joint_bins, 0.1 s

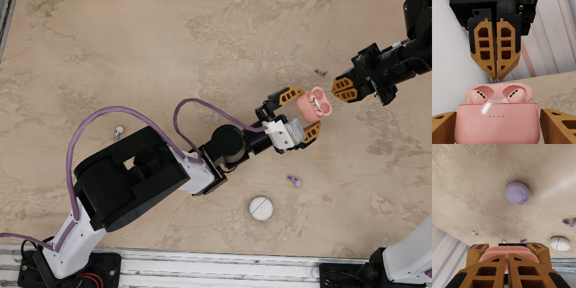R joints -1 108 96 -81 -37 47, 347 -212 164, -2 59 -81, -77 -52 -36, 0. L joints -54 129 57 81 5 20, 317 -155 140, 51 -84 15, -76 -53 -38, 60. Camera 18 16 802, 31 0 -95, 4 -100 1

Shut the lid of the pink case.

128 129 128 128 127 127 0 128 128 128 128 128 128 148
